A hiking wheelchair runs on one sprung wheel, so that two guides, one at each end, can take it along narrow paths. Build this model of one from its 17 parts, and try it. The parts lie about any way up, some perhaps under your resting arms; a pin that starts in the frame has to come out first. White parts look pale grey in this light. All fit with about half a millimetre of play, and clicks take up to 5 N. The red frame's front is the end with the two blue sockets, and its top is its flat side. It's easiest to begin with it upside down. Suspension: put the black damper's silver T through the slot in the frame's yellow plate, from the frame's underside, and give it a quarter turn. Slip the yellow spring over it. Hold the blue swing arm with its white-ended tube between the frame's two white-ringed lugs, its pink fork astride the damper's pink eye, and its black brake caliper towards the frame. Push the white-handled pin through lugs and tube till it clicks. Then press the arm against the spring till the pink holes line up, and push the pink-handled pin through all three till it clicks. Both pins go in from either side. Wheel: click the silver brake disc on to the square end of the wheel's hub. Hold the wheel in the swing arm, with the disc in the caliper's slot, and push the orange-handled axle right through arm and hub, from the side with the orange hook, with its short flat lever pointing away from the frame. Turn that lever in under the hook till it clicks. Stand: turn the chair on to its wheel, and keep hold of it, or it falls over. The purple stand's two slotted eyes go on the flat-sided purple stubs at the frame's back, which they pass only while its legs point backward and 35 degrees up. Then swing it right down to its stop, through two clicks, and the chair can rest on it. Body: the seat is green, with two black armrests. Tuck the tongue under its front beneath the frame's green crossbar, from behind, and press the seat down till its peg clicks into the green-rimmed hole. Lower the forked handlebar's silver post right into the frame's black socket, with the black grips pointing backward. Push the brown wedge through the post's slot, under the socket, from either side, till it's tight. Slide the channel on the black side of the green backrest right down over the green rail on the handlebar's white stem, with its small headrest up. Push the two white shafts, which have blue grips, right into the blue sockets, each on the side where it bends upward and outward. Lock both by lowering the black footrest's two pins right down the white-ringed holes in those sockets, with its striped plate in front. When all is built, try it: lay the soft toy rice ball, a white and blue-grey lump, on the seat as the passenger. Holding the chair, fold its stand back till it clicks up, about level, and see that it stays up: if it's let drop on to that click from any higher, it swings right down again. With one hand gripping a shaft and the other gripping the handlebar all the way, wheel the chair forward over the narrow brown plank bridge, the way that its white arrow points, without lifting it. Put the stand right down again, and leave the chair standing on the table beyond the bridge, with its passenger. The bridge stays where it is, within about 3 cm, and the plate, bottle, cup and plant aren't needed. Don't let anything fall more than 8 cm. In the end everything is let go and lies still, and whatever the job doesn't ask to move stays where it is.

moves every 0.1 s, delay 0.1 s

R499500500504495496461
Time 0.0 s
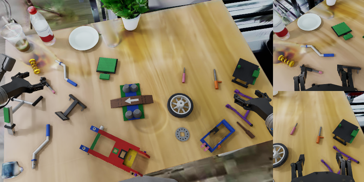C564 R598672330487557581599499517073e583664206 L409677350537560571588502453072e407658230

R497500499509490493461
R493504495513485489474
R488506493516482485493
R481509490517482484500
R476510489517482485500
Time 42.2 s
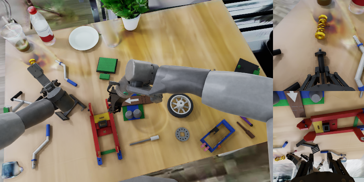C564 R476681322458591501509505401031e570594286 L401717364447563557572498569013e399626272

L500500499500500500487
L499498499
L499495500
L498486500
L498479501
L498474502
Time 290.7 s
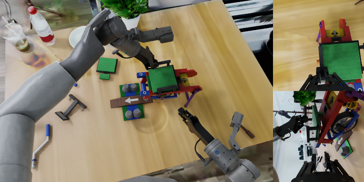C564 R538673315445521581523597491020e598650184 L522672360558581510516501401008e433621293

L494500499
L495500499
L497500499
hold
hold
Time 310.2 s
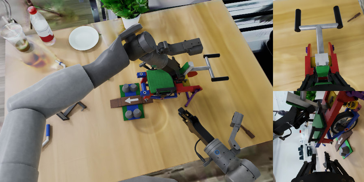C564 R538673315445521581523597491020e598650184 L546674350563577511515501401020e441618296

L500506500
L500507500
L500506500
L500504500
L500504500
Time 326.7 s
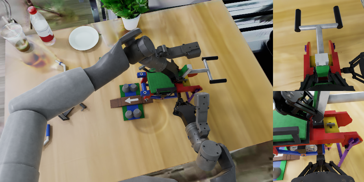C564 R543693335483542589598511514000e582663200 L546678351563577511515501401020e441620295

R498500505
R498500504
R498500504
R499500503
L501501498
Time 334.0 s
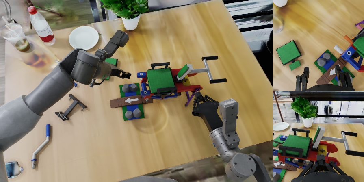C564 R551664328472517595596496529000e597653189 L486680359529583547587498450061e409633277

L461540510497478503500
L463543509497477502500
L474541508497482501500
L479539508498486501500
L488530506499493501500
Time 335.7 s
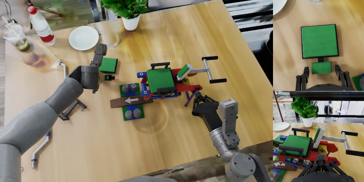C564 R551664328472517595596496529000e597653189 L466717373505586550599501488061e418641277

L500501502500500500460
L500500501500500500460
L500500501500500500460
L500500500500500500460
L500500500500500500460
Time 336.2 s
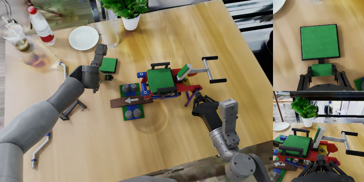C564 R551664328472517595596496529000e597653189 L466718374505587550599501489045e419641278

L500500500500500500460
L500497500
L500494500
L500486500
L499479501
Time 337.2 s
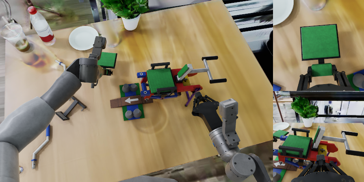C564 R551664328472517595596496529000e597653189 L466707374505586550599501489045e417638278

hold
hold
hold
L501491495500507503490
L500481490500514505490
L497471488501523508490
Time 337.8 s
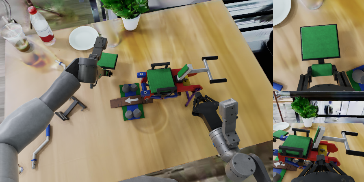C564 R551664328472517595596496529000e597653189 L466705372506587549598503481045e415637277

L496467486501529511490
L497465485501530512490
L499463485502530511490
L500462486503530510490e476450501
L500462486504530511490e480447500
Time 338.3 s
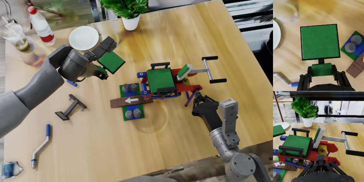C564 R551664328472517595596496529000e597653189 L467689363516588545573520434046e403622277

L502460487505530511490
L506460486504530510490
L509460488505530510490
L510460489506530509490
L514462489507530508490
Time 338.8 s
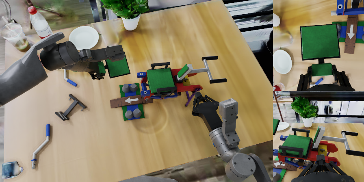C564 R551664328472517595596496529000e597653189 L470669355525588540521536409046e396599277

L516463491507529508490
L520465492507529508490
L523466494509530508490
L527468494509530508490
L530469494509530507490e509493508
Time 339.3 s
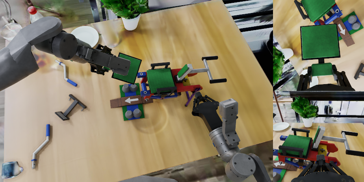C564 R551664328472517595596496529000e597653189 L481652350534587535464547419046e397588276

L532471497510530506490e511495510
L535474498510529506490
L537477499510529506490
L539477501511530505490
L539480503512529505490
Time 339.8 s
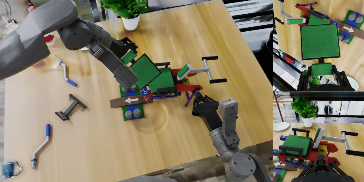C564 R551664328472517595596496529000e597653189 L497640347542586530426552456046e403584281

L541482503512529505490
L542485504513529505490
L542487505513528504490
L542490505513528503490
L542493506514528503490e531509517
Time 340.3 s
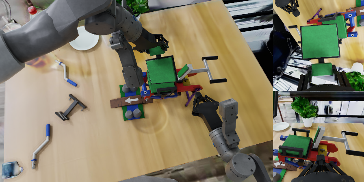C564 R551664328472517595596496529000e597653189 L521631348551583524414547521046e418580290

L541498506514528503490e531515517
L541500504513528502490
L537502504513527502490
L535503505514527501490
L528506503512523501490
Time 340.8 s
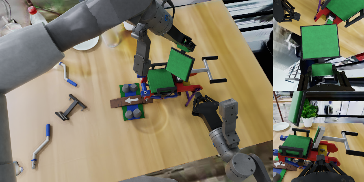C564 R551664328472517595596496529000e597653189 L541630351558579518438529573046e434586296

L524507502512522501490
L517506501510518500490e513486500
L511506502508514500490e509480498
L504506506510512502490
L505507504509512501490
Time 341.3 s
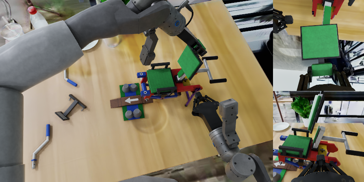C564 R551664328472517595596496529000e597653189 L551633351564576512468512594046e442585298

L503507502507510501490
L502506502506509501490
L501505502505507500490
L500505502504504500490
L499503502502502500490
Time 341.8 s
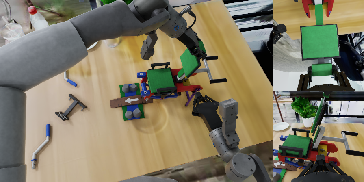C564 R551664328472517595596496529000e597653189 L553636352565575510484500599046e444584297

L499502501
L499501502
hold
hold
L500503501
L501505501
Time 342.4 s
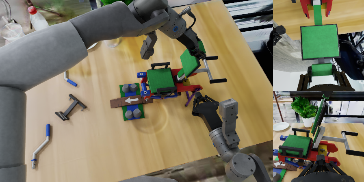C564 R551664328472517595596496529000e597653189 L553637352566575510485499599046e444584298

L500505501
L500505501500499500490
L501505501
L501504499
hold
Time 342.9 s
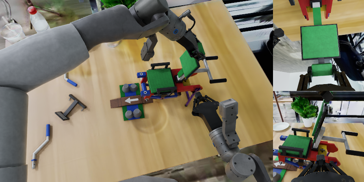C564 R551664328472517595596496529000e597653189 L554639352565575511484499599046e445585298

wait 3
L500501500
L499503500
L498505500
L497506500
L498504501
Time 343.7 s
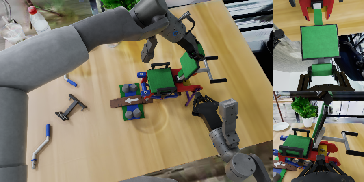C564 R551664328472517595596496529000e597653189 L554641352566575511485499599046e444586298

L498502501
hold
hold
L498506500
L496511500
L495514500
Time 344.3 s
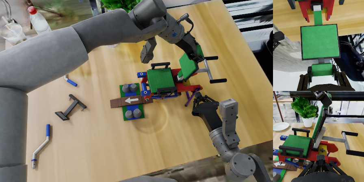C564 R551664328472517595596496529000e597653189 L553642352566574511485499599046e444587298

L495513500
L495513500
L496512500
L497508500
L497506500
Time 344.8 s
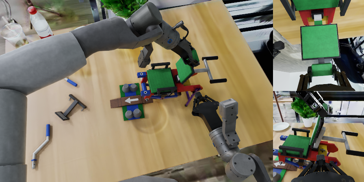C564 R551664328472517595596496529000e597653189 L551648352566575511485500599046e442590298

L497506500
L497508500
L498507500
L498505500
L498504500
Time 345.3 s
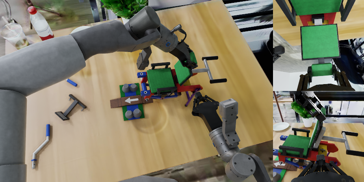C564 R551664328472517595596496529000e597653189 L550651352566575511484500599045e441591298

L498504500
L498504500
L499503500
L499502500
hold
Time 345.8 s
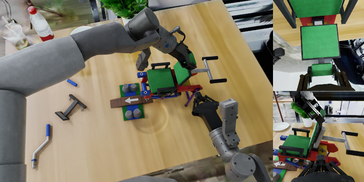C564 R551664328472517595596496529000e597653189 L550652352566575511484500599045e441591298

hold
L499501500500499500518
L499501500500499500518
L499500500500500500515
hold
hold
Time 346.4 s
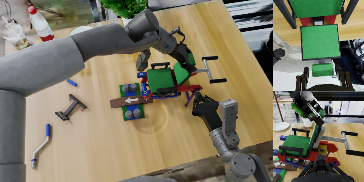C564 R551664328472517595596496529000e597653189 L550652352566575511484499599062e440591298

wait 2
L497496500
L493492500
L488486498
L484481496
L485480496
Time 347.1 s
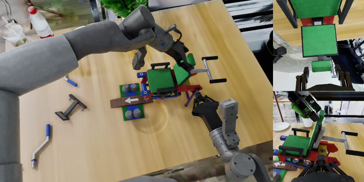C564 R551664328472517595596496529000e597653189 L547650351566575511484499599062e438590298

L486481497
L493489498
L498496499
hold
hold
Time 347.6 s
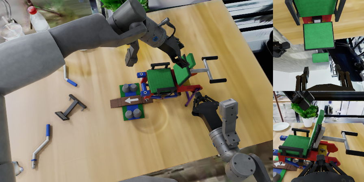C564 R551664328472517595596496529000e597653189 L542643350566574511484499599062e432587296

hold
hold
L491501497498495502460
L482502493495490505460
L468507486492484508473
L457512482490479510492
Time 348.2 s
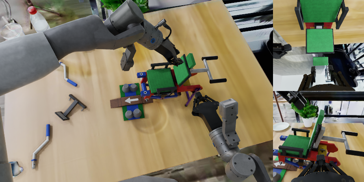C564 R551664328472517595596496529000e597653189 L535645349560579515472503596027e428586295

L451517479491481509500
L451519478492484508500
L450521479492485507500e471492483
L451521480493486507500e474487482
L448522483494486508500
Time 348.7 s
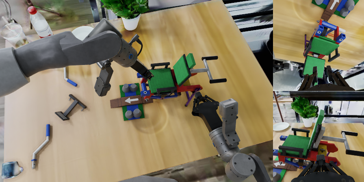C564 R551664328472517595596496529000e597653189 L513653340543589518443511582023e414587289

L449523482494486507500
L450523482494487507500
L450523481494488506500
L450524482494487506500
L450525482494487506500
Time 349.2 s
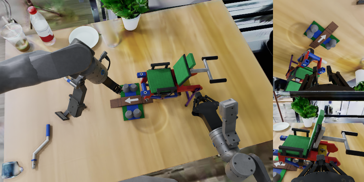C564 R551664328472517595596496529000e597653189 L483666331524596516422510562023e400586279

L451525482494487506500
L451525482494487506500
L452526482494487506500
L452526482494487506500
L451527482493486506500
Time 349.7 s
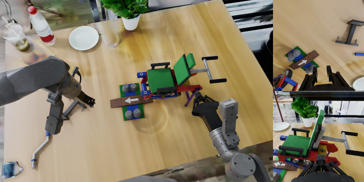C564 R551664328472517595596496529000e597653189 L457679323510599510409505540023e390589268

L451528482493486506500
L451529483493485507500
L452530483492484507500
L452531483491483508500
L451531483491481509500e498511498
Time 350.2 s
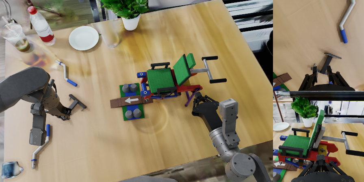C564 R551664328472517595596496529000e597653189 L431693315496600498401496514023e386593262

L457528485491481509500e502510505
L465525487490481509500
L476519492493487507500
L484515495497493504500
L492508497499497502500
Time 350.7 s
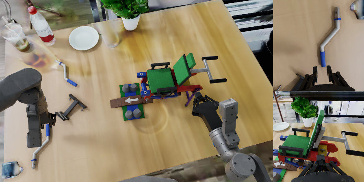C564 R551664328472517595596496529000e597653189 L413705309485597482402482487023e387596265

L497503499
hold
hold
L498512498
L496523495
L496527492
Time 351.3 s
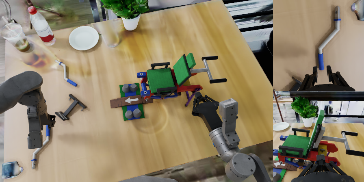C564 R551664328472517595596496529000e597653189 L412709309484597482403481485023e388597266

L496527492
L497518495
L497509496e499509498
L499503500500500500477e498507496
L500502499500500499477
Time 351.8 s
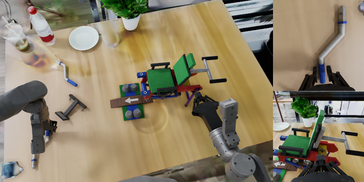C564 R551664328472517595596496529000e597653189 L410718307484597481403481485023e389601267

L500500500500500499487
L499500500500500500487
L499500500500500500487
L500497500
L500494500
L500486500
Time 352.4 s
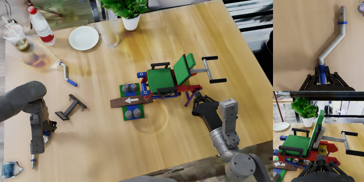C564 R551664328472517595596496529000e597653189 L410718306484597481403481485013e388601266

L501480501
L501476502
L502474502
L501484502
L501495502
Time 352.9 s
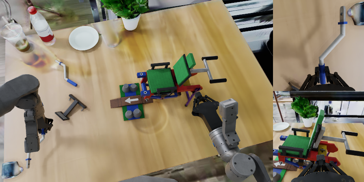C564 R551664328472517595596496529000e597653189 L410708306484597480403481485013e385598262

hold
hold
R498503498502500494529 L505493503503496498490
R496505497505500488529 L509487506507491496490
R485516496508500482522 L518479514513483493490
R476528496509500477505 L526474518517478490490
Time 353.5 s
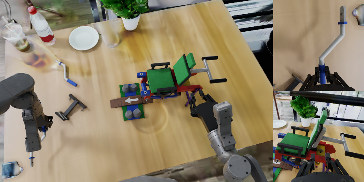C564 R550665328476515596594481527026e597653190 L413704308490599487404487474013e383598258

R466536497508499479500 L533469524518477489490
R464538499508499481500 L537467527517477490490
R464540499508500482500 L540467531517479490490
R465539500508500482500 L541468531516480490490
R465540501507500481500 L541469532516480491490
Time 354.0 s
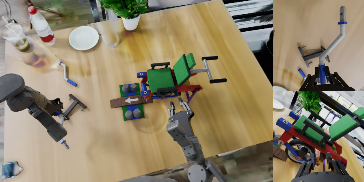C564 R535683327481508598579442520028e590659196 L431689321509598517425518437013e380597249

R466540502508500479500 L542470533516481492490
R472534502508499480500 L542472533515482492490
R479527503507500482500 L542474534515481491490
R489517504505500487500e484506510 L541477534516480491490
R493510503503500491500 L541480534517479491490e520513539
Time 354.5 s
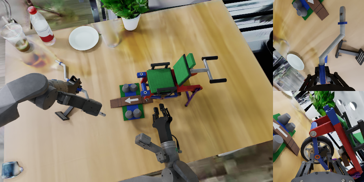C564 R521699329483501599553416510028e579665205 L452674339511586549459549423013e384597259

R500505502502501495500 L537485531517478490490e523524538
L534491526516479489490
L523496518512483492490
L513500511508488494490
L506501505505492497490
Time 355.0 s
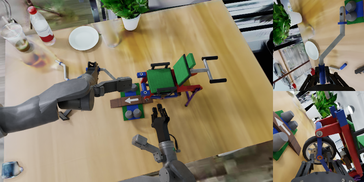C564 R521700330484500599548413508028e577666207 L467667353503568573497573432013e395605275

L501496509505494500490e516472518
L500496511504496501490e513485513
L501497508503499501490
L501500502
hold
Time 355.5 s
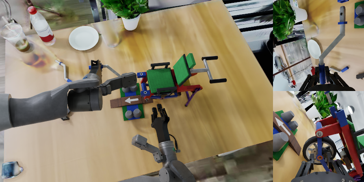C564 R520700330483500599548412508028e577666207 L469667356499564577503577436013e401598281

hold
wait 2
R497500510
R496499518
R496498518
R498500515
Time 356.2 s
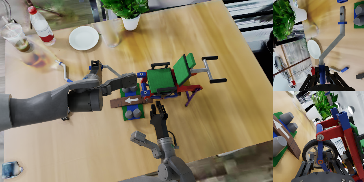C564 R519700333483500599548412508028e576666209 L469667356499564577503577436013e401598281

R499500513
R500500511
R500500509
R500500508
R500500507
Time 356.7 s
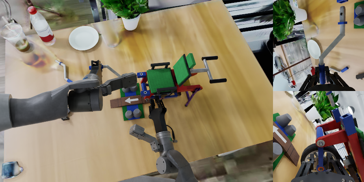C564 R518700339483500599548412508028e573667214 L469667356499564577503577436013e401598281

R500500506
R500501506
R501500506
R501500504499500501471
R501500502500500501471
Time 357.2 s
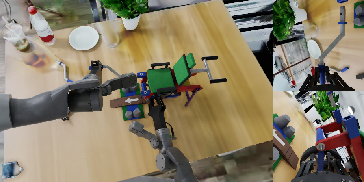C564 R518700342483500599548412508022e572667216 L469667356499564577503577436013e401598281

R501500501500500500484
R502500500500500500489
R502500500500500500489
R502500501500500500489
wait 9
L503500500499499500490
L505501500498498501490
L505498501
